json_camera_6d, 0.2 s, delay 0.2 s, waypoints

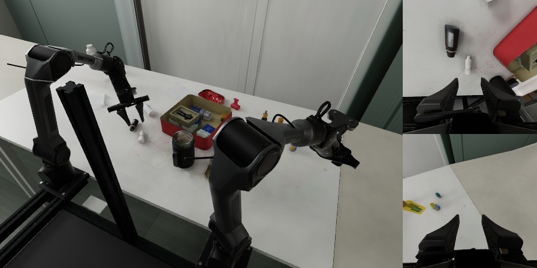R 391 57 740, 56 28 78, 59 53 -61, 49. L -262 -55 986, 28 90 33, 96 -29 -5, 50. Camera 703, 0 -74 -67
{"right": {"position": [0.391, 0.057, 0.740], "rotation": [0.585, -0.800, -0.133, 0.585, 0.530, -0.614], "gripper": 0.049}, "left": {"position": [-0.262, -0.055, 0.986], "rotation": [-0.055, -0.332, 0.942, 0.957, -0.287, -0.045], "gripper": 0.050}}

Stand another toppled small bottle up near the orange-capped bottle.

{"right": {"position": [0.394, 0.052, 0.735], "rotation": [0.590, -0.793, -0.154, 0.578, 0.547, -0.606], "gripper": 0.049}, "left": {"position": [-0.259, -0.053, 0.983], "rotation": [-0.048, -0.310, 0.949, 0.956, -0.289, -0.046], "gripper": 0.049}}
